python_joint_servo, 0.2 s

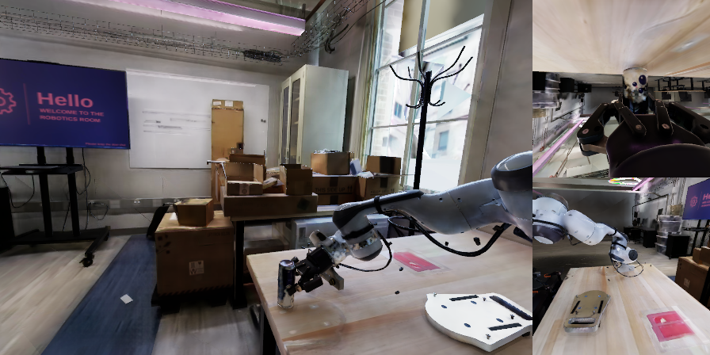R joints -37 81 55 -84 10 128 -119, 638 257 64, -16 90 -40, -98 -18 0, 53. Camera 53 513 495, 95 -29 -14, -29 -96 3
arm.servo_j([-0.639, 1.406, 0.957, -1.469, 0.180, 2.229, -2.070])
arm.gripper.move(0.053)

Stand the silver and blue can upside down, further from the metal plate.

arm.servo_j([-0.644, 1.409, 0.959, -1.476, 0.184, 2.232, -2.072])
arm.gripper.move(0.013)
